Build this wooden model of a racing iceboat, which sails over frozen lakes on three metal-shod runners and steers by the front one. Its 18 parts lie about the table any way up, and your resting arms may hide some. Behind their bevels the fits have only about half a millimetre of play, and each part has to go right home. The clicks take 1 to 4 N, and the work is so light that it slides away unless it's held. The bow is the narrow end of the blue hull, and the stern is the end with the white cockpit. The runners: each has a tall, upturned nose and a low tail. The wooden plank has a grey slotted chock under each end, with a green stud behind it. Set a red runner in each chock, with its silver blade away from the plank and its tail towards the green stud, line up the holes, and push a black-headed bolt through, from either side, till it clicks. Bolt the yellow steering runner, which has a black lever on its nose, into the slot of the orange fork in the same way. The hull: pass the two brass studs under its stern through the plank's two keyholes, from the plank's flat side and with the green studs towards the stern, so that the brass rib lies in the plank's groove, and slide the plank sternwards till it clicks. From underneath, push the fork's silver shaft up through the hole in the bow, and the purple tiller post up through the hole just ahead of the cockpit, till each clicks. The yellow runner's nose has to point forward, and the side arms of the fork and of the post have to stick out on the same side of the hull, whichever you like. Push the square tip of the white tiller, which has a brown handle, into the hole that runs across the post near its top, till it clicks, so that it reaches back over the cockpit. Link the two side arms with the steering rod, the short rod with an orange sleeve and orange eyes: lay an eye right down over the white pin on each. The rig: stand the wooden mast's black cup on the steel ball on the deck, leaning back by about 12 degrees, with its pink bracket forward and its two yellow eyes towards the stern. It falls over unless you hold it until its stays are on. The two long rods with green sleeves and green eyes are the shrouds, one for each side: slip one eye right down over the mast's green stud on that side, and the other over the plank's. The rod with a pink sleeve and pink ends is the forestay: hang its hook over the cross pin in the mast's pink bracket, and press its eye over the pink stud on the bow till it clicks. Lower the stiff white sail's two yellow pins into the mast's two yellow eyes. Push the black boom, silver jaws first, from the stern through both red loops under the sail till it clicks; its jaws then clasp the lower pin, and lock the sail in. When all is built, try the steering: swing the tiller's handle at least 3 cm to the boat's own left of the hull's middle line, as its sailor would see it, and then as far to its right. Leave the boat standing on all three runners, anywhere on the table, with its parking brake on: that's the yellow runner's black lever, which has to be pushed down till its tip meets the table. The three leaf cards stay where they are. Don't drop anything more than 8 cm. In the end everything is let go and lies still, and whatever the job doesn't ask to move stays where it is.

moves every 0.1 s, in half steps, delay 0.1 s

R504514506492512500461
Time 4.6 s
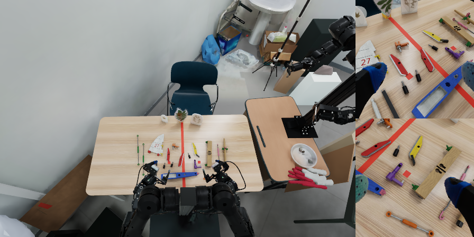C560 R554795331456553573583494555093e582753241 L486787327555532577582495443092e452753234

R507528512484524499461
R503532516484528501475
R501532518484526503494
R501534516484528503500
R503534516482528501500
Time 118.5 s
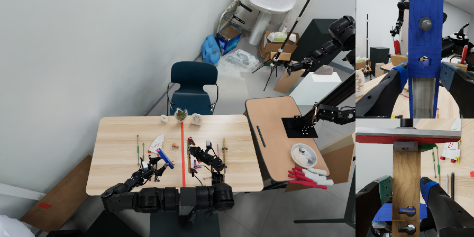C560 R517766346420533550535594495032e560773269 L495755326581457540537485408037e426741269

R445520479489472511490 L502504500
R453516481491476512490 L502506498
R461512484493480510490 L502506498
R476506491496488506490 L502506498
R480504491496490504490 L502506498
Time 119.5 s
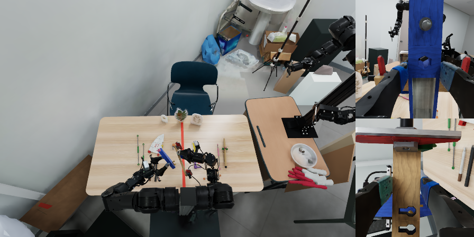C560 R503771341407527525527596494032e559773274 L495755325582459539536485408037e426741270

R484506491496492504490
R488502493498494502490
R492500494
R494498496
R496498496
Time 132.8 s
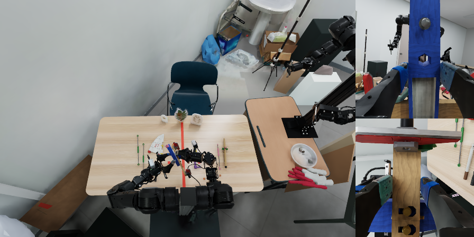C560 R501770341405524522523597495032e559773275 L503750329576448538536487408037e430748274

R502510500 L494484502504500492490
R502510500 L496488502502500492490
R502510498 L498492502502500494490
R502508498 L500494502
R500508498 L498492502
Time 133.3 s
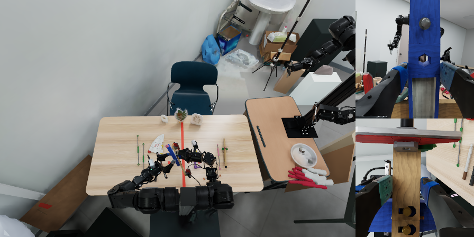C560 R501771341406525522524597495032e559773275 L503751329576447538536486408037e430749274

R500506498 L498490500e498496508
R500506498 L498490500
R498504498 L498490500
R498504498 L498490500
R498504498 L496490500
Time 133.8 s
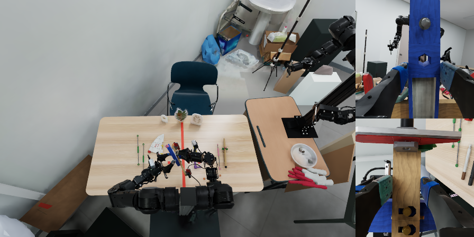C560 R501771341406525522525597495032e559773275 L503751329576447538536486408037e430748275

R498504498 L496490500
R498504498 L498490500
R498504498 L498490500
R498504498 L496488500
R498504498 L496490500
R498504498 L496490500
R500504498 L498488500
L500488500504500502490
L504486498504502506490
L502478498506502504490
L500470498508502500490
L498464498508502496490
L496458498510500495490
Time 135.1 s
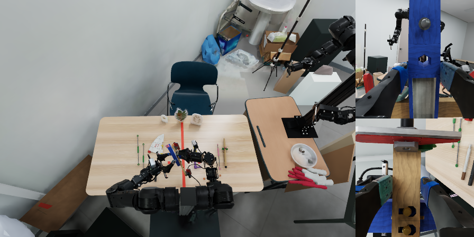C560 R501771341406525522524597495032e559773275 L503751329580453538536488408037e429746275

R500504498 L496460498510500493490
R500506498 L496464498509500490490
R502508498 L496472500507500488490
R502510498 L496478500507502486490
R502510498 L496482500505502486490
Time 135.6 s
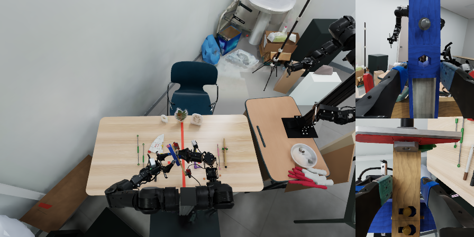C560 R501770341406524522524597496032e559773275 L503750329580454537536489408037e429745275

R500508498 L496486500505500488490
R500506498 L498488500503500488490
R500504496 L498490500503502488490
L498488500503502490490
R498498496 L498484500503500490490
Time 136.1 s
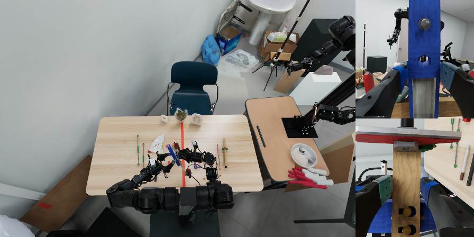C560 R502772341406526523526596495032e559773275 L503752329579452537536488407037e429747275

R498498496 L498482498502500492490
R498498496 L498484498502500492490
R498498496 L498482498502500492490
R498498496 L498482498502500492490
R498498496 L498482498503500490490
R498498496 L498484498503500490490
R498498496 L498484498502500492490
R498498496 L498482498502500492490
R498498496 L498484498502500492490
R498498496 L498484498502500492490
R498498496 L498482498504500492490
R498498498 L496488498505500490490
R498496498 L494496498505498488490
R498496496 L492486500505498488490
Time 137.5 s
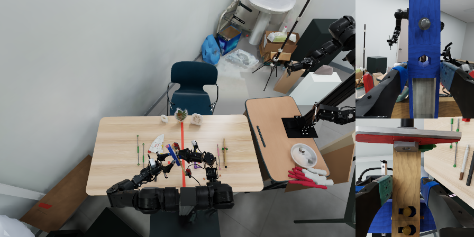C560 R502772341406527522527596495032e559773275 L503752329579450537536488407037e430747275

R496494498 L490476499505498488490
R496494498 L488466499507498488490
R498494498 L484460499507498488490
R500496500 L486462501507498486490
L488466501507498486490
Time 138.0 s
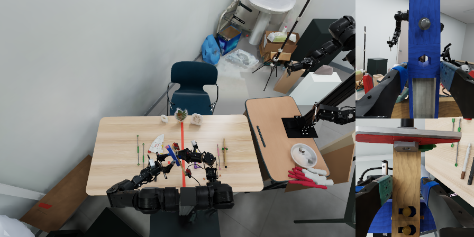C560 R501771340406525521525597495032e559773275 L503751328579450537536489407037e430747275

L490474503505498488490
L492480504503500490490
L496484504500500492490
L498490506498500494490
L498492504498500496490
L496488502
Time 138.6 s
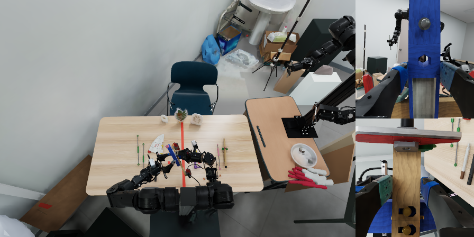C560 R501772341406526522526596494032e559773275 L503752329579451538536487408037e430747275

R500496500 L496488502
R500496500 L496488502
L496488502
L496488502
L496488502502500494490
L496488502502500494490
L496490502
L496490502
L496490502
L494490502
L494490502
L496490502
L496490502
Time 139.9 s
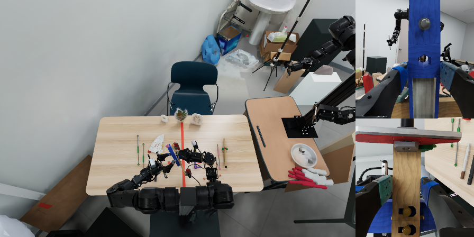C560 R501772341406526522525597494032e559773275 L503751329579451537536487407037e429747275

R500506498 L494486502500498494490
R500512498 L492482502500500492490
R500512498 L492482502500500492490
R504518498 L492478504500500492490
R504524498 L492474504500498492490
R504522498 L492474504503498490490
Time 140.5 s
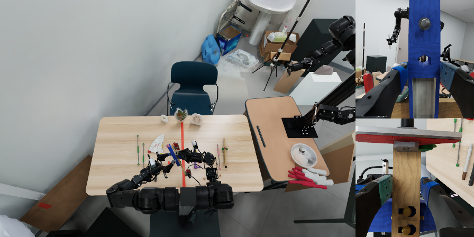C560 R501772340405523521523597495032e559773275 L503752329580453537536487407037e429746275

R506522500 L490472503503498488490
R506522500496502494490 L490472503503498488490
R506522500496502494490 L490472503503498488490
R506520500496502494490 L490472505503498486490
R506520500496502494490 L490472505503498486490
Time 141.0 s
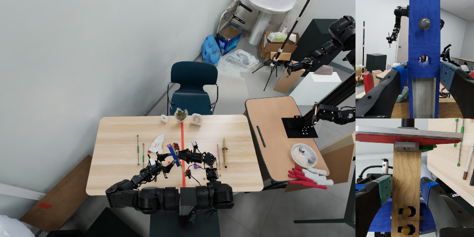C560 R501772340405522521522597496032e559773275 L504752329580454537535486407037e429746275

R506522500496502494490 L490472503505498486490
R506520500496502494490 L490472505505498486490
R506520500496502494490 L490472505503498488490
R506520500496502494490 L490472503503498488490
R506520500496502494490 L490472503505498488490
R506520500496504494490 L490474505505498486490
R506520500496504494490 L490472505505498486490
R506520500496502494490 L490472505505498488490
R504520502498502494490 L490472505505496488490
R504520502498502494490 L490472505505496488490
R504520502496502494490 L490472505505496488490
R504520500496502494490 L488472505505498488490
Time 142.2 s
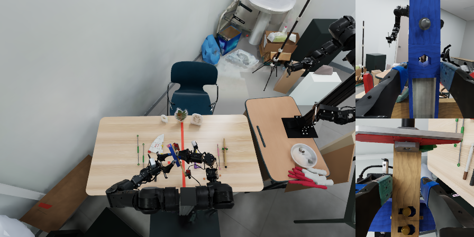C560 R501772340405522521522598496032e559773275 L504752329580454537535486407037e429746275

R504520500496502494490 L488472505505498486490
R506522500496502494490 L490470503507496488490
R506526500496502492490 L490470501509496490490
R506528500496502492490 L490470499511496491490
R506530500494504492490 L492472500511496491490
R508530500494504492490 L490472497513496487490
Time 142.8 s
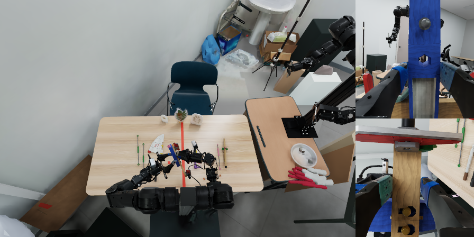C560 R501772340404521521521598498032e559773275 L504752328581454537536488407037e429746275

R508530500494504492490 L488472497513498485490
R508530500494504492490 L486472503507498482490
R506524502494504494490 L486480505503498484490
R506522502494504494490 L488478505501498488490
R506522500494502494490 L492476506500498492490
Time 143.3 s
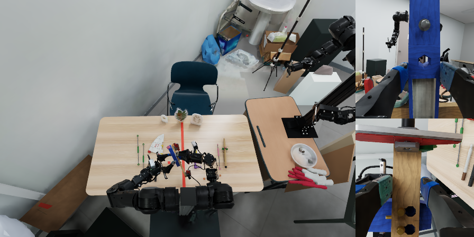C560 R501773340405522521522598497032e559773274 L503751328579450536535490407037e430747275

R506522502494502494490 L492476506502496492490
R506520502494504494490 L490476503505498490490
R506520502496504494490 L490476503505498490490
R506520502496504494490 L490476503505498490490
R506520502496504494490 L490476503505498490490
R506520502496504494490 L490476503505498490490
R506520502496504494490 L490476503505498490490
R506520502496504494490 L490476503505498490490
